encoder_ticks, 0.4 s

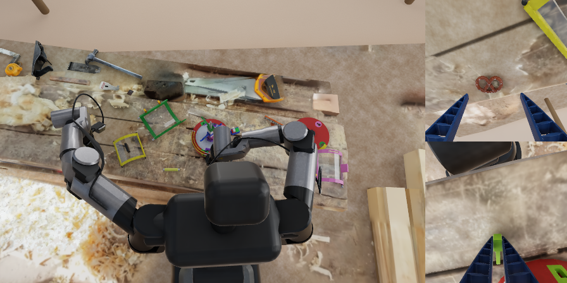R joints -83 -37 87 -107 98 -72 23, 254 -12 17, -13 5 -99, 38 92 -1, 12. L joints -77 72 -103 -43 -66 -76 -45, 333 562 58, -22 13 -97, -49 -87 0, 76. Camera -14 33 1271, 30 -2 -95, -5 -100 1
1101,1632,3035,832,3161,1234,2309,12,1175,2871,871,1553,1302,1184,1538,76

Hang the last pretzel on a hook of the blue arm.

1082,1634,3059,834,3150,1255,2312,28,1175,2871,871,1553,1302,1184,1538,76
